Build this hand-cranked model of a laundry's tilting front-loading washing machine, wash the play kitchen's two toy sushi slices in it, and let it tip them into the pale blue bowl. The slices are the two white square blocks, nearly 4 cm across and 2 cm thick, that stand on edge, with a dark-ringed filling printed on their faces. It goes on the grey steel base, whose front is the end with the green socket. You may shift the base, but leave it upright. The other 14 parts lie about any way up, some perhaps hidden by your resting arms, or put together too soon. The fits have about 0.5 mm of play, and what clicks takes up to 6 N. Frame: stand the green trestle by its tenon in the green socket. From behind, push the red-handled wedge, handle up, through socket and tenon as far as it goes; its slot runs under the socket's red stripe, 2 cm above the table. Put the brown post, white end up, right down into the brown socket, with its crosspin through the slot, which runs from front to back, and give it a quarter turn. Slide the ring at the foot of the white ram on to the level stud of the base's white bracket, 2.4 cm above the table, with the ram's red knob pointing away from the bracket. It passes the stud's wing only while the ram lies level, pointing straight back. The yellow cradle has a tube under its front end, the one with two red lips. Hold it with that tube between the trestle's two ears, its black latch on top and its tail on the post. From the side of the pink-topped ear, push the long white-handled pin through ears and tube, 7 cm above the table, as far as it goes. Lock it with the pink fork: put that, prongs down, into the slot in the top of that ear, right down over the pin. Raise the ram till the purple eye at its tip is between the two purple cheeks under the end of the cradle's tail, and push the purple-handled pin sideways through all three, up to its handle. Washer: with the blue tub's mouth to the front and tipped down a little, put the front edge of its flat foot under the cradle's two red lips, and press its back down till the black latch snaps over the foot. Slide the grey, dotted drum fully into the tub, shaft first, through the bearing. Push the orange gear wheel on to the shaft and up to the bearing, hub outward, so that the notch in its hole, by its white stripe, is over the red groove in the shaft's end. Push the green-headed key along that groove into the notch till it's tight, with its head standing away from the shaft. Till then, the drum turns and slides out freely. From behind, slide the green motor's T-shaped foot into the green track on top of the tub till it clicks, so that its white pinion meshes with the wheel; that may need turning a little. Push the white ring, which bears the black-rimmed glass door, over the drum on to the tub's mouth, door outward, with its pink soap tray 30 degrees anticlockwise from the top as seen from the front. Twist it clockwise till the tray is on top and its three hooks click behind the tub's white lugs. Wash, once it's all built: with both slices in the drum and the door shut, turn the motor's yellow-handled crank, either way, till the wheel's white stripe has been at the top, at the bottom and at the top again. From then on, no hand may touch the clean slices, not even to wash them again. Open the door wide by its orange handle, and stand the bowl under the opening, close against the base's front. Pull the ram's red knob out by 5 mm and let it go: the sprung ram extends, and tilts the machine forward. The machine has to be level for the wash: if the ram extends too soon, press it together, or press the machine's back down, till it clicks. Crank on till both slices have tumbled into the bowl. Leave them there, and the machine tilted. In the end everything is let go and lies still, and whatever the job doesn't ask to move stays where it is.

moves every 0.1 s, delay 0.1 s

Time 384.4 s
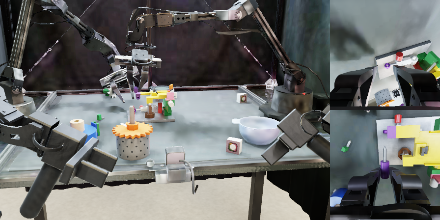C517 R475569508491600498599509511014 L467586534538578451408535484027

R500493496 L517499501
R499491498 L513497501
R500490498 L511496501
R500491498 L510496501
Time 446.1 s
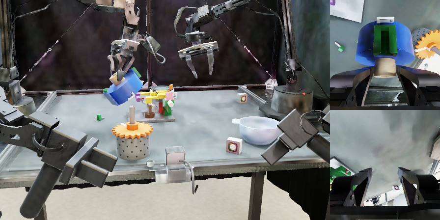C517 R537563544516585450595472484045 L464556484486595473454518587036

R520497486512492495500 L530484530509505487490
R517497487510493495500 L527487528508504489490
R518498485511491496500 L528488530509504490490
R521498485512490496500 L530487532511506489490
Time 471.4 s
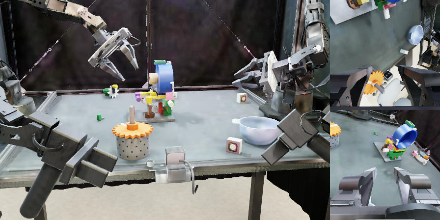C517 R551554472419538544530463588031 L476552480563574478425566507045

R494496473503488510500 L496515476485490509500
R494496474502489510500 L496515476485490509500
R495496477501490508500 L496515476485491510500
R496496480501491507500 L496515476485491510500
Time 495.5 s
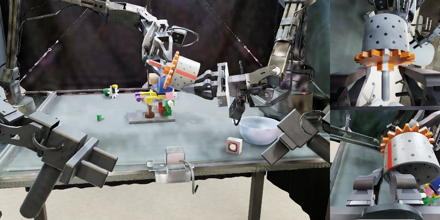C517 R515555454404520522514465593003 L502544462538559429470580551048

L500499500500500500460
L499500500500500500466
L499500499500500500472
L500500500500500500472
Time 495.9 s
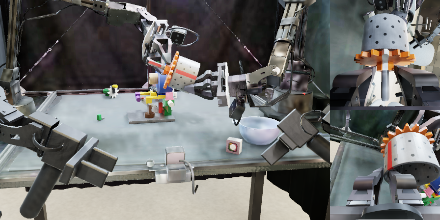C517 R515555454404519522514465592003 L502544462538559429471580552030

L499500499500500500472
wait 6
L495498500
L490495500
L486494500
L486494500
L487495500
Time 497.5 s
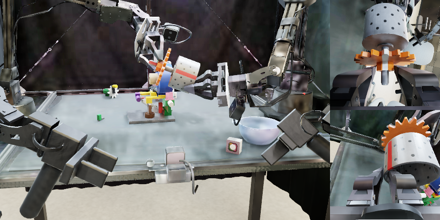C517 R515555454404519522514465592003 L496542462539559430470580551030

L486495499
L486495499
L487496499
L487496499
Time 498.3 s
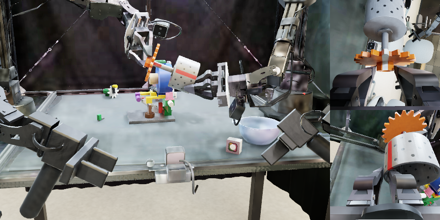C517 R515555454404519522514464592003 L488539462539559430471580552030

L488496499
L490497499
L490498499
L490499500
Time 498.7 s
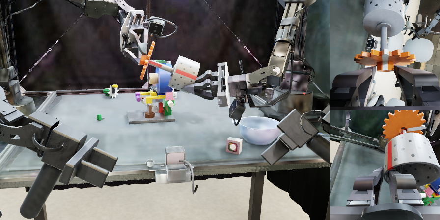C517 R515555454404519522514464592003 L485537462539559430471580552030

L491499500
L494500500
L496501499
L497501499
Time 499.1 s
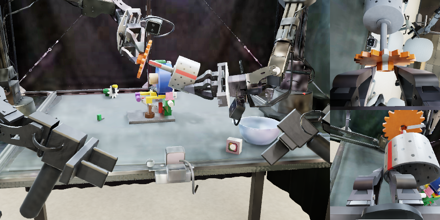C517 R515555454404519522514464592003 L484537462539559430471581552030

L497501499
L497502499
L497501499
L497501499
L497501499
L497502499
L497502499
L498502499
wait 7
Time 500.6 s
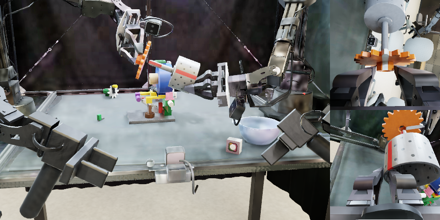C517 R515555454404519522514464592003 L483537462539559430471580552030

hold
R506499508496495496497 L496503509506499499490
R512497515492491492497 L492508518513497497490
R516497521490488489497 L490512526518496495490
R516500525490488488497 L490514529519496495490
R517504525490487487497 L490515531520496495490
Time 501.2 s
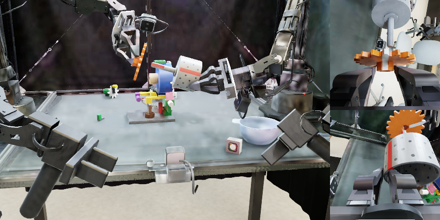C517 R519554458405530509500473596003 L480540467543568440472573562030

R518504526490487488497 L491516532520497495490
R519505527490488488497 L491516531521498496490
R521506527489488488497 L491516532521498496490
R521507530489489488497 L491516531521499496490
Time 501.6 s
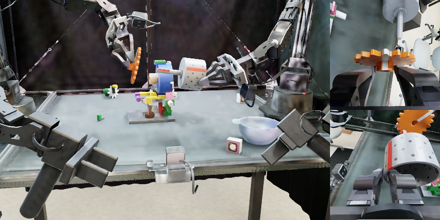C517 R525553466411543489482489598003 L476545478548577459473558577030

R521507533489489488497 L490516531521499496490
R522506534487489489497 L490516531521500497490
R524504534484490490497 L491516531522501497490
R517505521490493493497 L495512520515501498490
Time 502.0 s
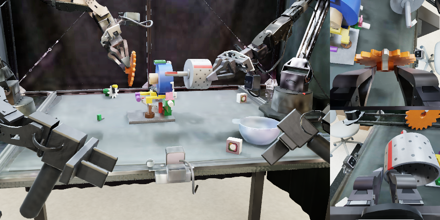C517 R533553477419549469469508595003 L472549489552583479473539588030

R519509520491497494497 L495510517512501499490
R524513521491497493497 L495511518513501499490
R524513526489499493497 L495511519514501499490
R522512530487502493497 L494512522515502499490
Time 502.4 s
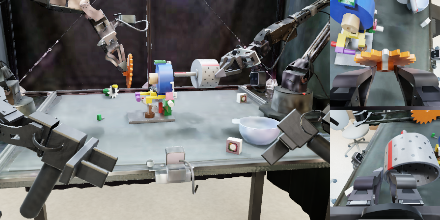C517 R540553485423549459465522591003 L469553495554584492475525593030

R522510532485503493497 L493514523516503499490
R516508524488503494497 L495511519513502500490
R509507526487505493497 L495510519513502500490
R505507528484505491497 L494511521514502500490
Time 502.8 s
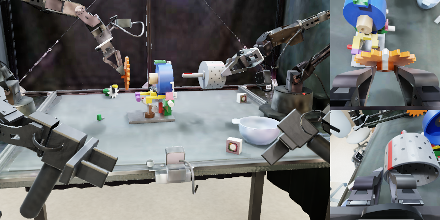C517 R546554496424546455469536588003 L466556502555584504477510597030

R501506535480507490497 L494511521514502500490
R499504534478507491497 L495511521513502500490
R497501529478505493497 L496510519511502500490
R495498527479504494497 L497509517510502500490
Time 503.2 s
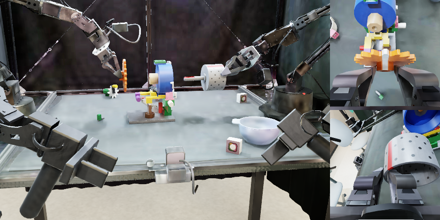C517 R547556507425544452481555581003 L464559508555582515479496598030

R496498518485502496497 L498507512507501501490
R492498515489501498497 L499505509505501501490
R490498513492501499497 L499505509504500501490
R491498512493502499497 L499505508504500500490
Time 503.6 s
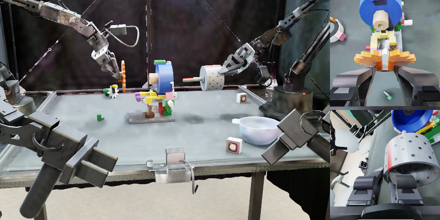C517 R546556514426541447485568572003 L462560512555581521481488597030

R490498511495502500497 L500505507504500500490
R489497509496501501497 L501504506503500500490
R489498509496501501497 L501503505
R492498506496501500497 L501503504
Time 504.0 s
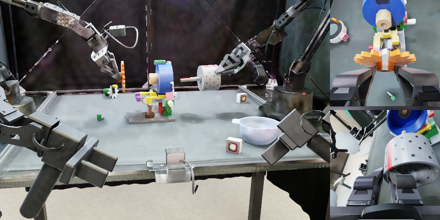C517 R544556517426540446486569571003 L462561513556580523481486597030

R492498505496501500497 L501503504
R491498506497501501497 L501503503
R492498505497501501497 L501503503
R493498504497501500497 L501504503
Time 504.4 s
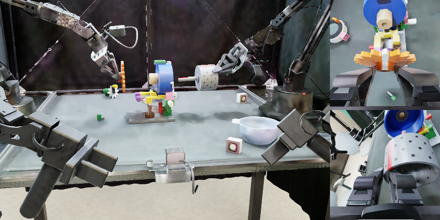C517 R542556518426540447486569571003 L462561514556580523481486597030

R493498503497501500497 L502503503
R494498501497500500497 L502503502
R496498500496501500497 L501503502
R497498500496501501497 L501503502
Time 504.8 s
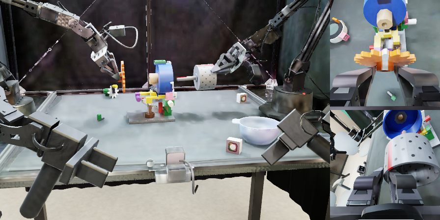C517 R541556519425540447486569571003 L462561514556580523480486597030

R497499501496501500497 L501504503
R497499500496501500497 L501504502
R497499500496501500497 L502503503
R497499500497501500497 L502503503
R497499500497500500497 L502503503
R498499500496500500497 L502503502
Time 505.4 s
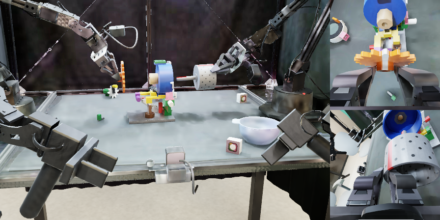C517 R541556519425540447487569571003 L462561514556580523480486597030

R497498500496500500497 L502503503
R497498500497501501497 L502503502
R497498500497501501497 L501503502
R498499500497501500497 L501503502
R498499499496500500497 L501503502
R498499499497500500497 L501503502
R498499499497500500497 L501503502
R498499500497501500497 L501503501
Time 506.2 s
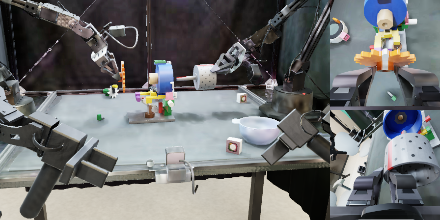C517 R541556519425540447486569571003 L462561514556580523480485597030

R497499500496501500497 L501502501
R497499500496501500497
R497498500496501501497
R497498500497501501497
R498499500497501500497
R498499500497501500497
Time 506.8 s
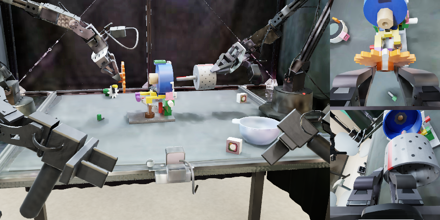C517 R541555519425540447486569571003 L462562514555580523481485597030

R498499499496500500497
R498499500496500500497
R498499499497500500497
R498499500497501500497
R498499500497501500498
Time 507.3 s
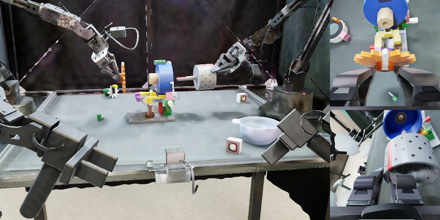C517 R541555519425540447486569571003 L462562514555580523481485597030

R497499500496501500497
R498499500496500500497
R498499500496501500497
R497498500497501500498
R497499500497501500498
R498499500496501500497
R498499499496500500498
R498499499496500500498
R498499500496501500497
R498499500496501500497
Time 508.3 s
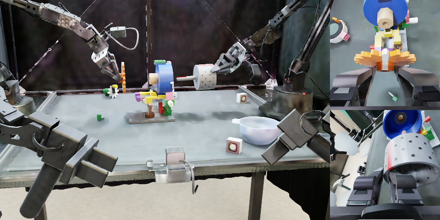C517 R541555519425540447486569571003 L462562514555580523481485597030

R490499499496500501497
R484500498495500502497
R479499497496500502497
R478499497496500502498
R479498497497500502497
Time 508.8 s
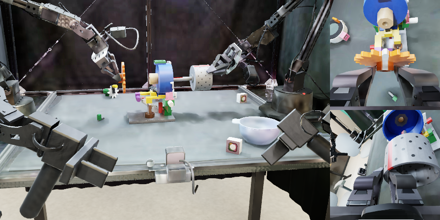C517 R537556518425538446485570570003 L462562514555580523481485597030

R482498497497501501497
R486498499
R488498499
R488497499497501501497
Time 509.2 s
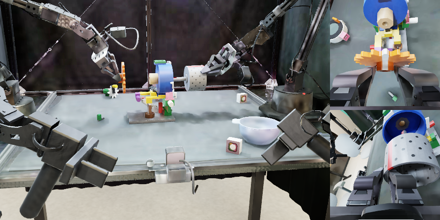C517 R532556517425538446485570570003 L462562514555580523481485597030

R489498499497500501498
R490498499497500501498
R491498499
R491498499
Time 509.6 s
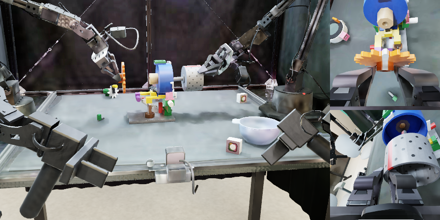C517 R530556517425538445484570570003 L462562514555580523481485597030

R491498499
R493498499
R495497500
R497498500
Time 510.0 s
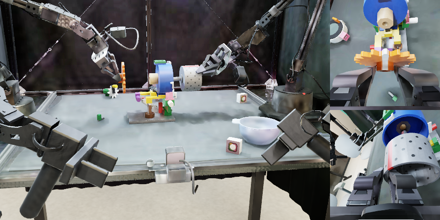C517 R528556517425538445484570570003 L462562514555580523481485597030

R497497500
R497498500
R497498499
R497498500
R497498500
R497498500
R497497500
R497497500
R497498499
R497498500
R497498500
R497498499
R497497500
R497498499
R497498500
R497498499
R497498499
R497497500
R497498500
R497498500
R497498499
R497498499
R497497500
R497498499
R497498499
R497498500
R497498500
R497498499
R497498499
R497498499
R497498500
R497498500
R497497500
R497498499
R497498499
R498500500
R499502499498500499498
R499500500498501500498
R498498500
R498498500
R498498499
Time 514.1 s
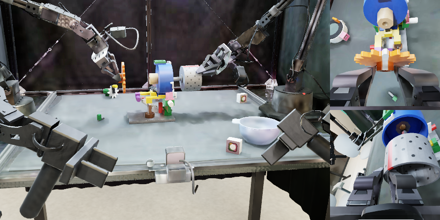C517 R528556517425538446484569570003 L462562514555580523481485597030

R498499499
R498500499497501500498
R498500499497500500497
R497500499497500500498
R496498499497501501498
R496497500497501501498
R496498500497501501498
R498499498496500500498
R498499498496500500498
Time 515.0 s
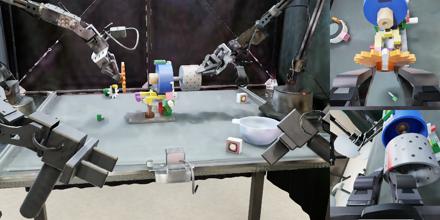C517 R528556517425538446484569570003 L462562514555580523481485597030

R497498499497500500498
R496498499497501501498
R496497500497501501498
R497498499497501501498
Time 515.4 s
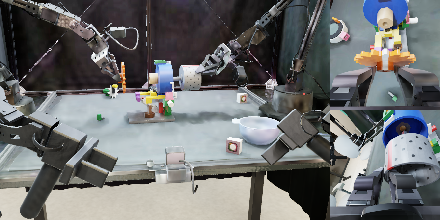C517 R528556517425537446484570570003 L462562514555580523481485597030

R498499498497500500498
R497499499497500500498
R498499498497500500498
R498499498497500500498
R497498499497500500498
R498499498497500500498
R498499499497500500498
R498499499497500500498
R497498499497500500498
R497498499497501501498
R497498499497501501498
R497498499497501500498
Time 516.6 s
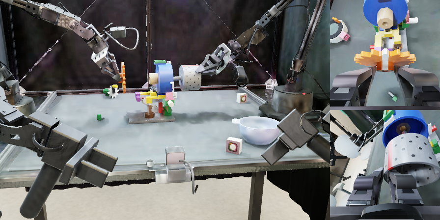C517 R528556517425537446484570570003 L462562514555580523481485597030

R498499499497500500498
R498499498497500500498
R495499499497500500498
R493499499496501500498
R492498499496501500498
R492497498497500500498
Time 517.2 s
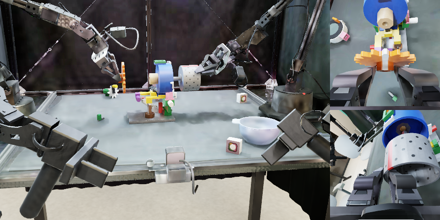C517 R527556517425537446484570570003 L462562514555580523481485597030

R492498499
R492498498497501500498
R493498499497501500498
R492498498497501500498
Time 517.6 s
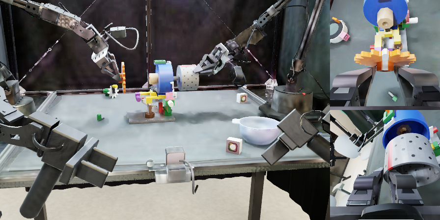C517 R525556516425537446484569570003 L462562514555580523481485597030

R492498499496501500498
R492498499496501500498
R492499499496501500498
R492498499496501500498
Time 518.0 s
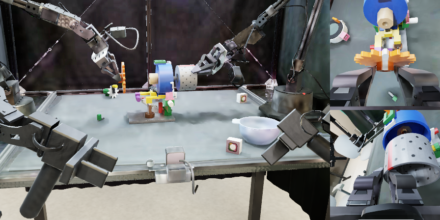C517 R524555516425537446484569570003 L462562514555580523481485597030

R492498498497501500498
R492499498497501500498
R493499498497501500498
R495499499497500500498
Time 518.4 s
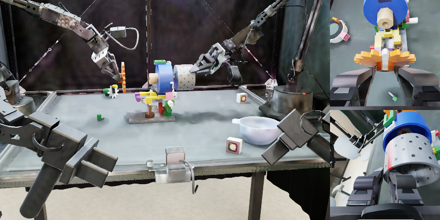C517 R522555516424537446484569570003 L462562514555580523481485597030

R497498499497500500498
R497499499497500500498
R498499499497501500498
R498499499497501500498
R497499499497501500498
R497499499497500500498
R497499499497500500498
R497499499497500500498
R498499499497500500498
R498499499497501500498
R498499499497501500498
R497499500
R498499499497500500498
R494501498497501500498
R490502497496501500498
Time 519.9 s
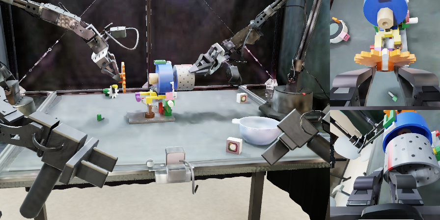C517 R522555516424537446484570570003 L462562514555580523481485597030

R487501497496501500498
R486501497497501500498
R486501497
R486500497
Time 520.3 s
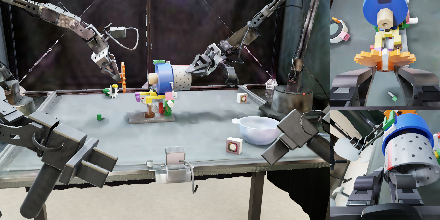C517 R518555515424536446484570570003 L462562514555580523481485597030

R486500497
R484499497
R483500498497501500497
R483500498497501500497
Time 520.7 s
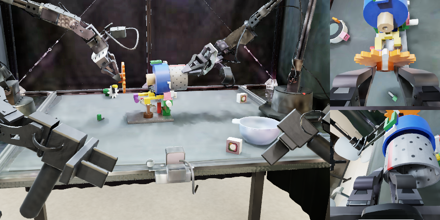C517 R515555514424536446483569570003 L462562514555580523481485597030

R484500497497501500497
R485500498497501500497
R488500498497501500497
R489500499497501500497
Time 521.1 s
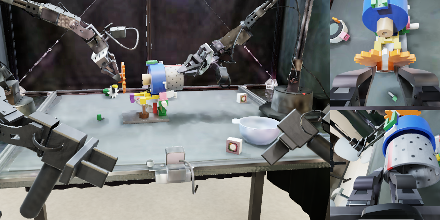C517 R512555514424536445483570570003 L462562514555580523481485597030

R489500498497501500497
R490500497497501500497
R490500498497501499497
R490499498
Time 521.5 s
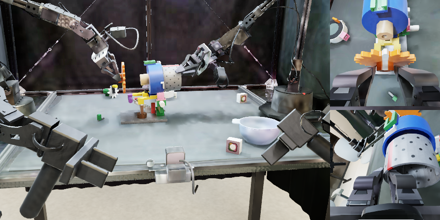C517 R510555513424535445483570570003 L462562514555580523481485597030

R490499498
R492499498
R493499498
R494499498
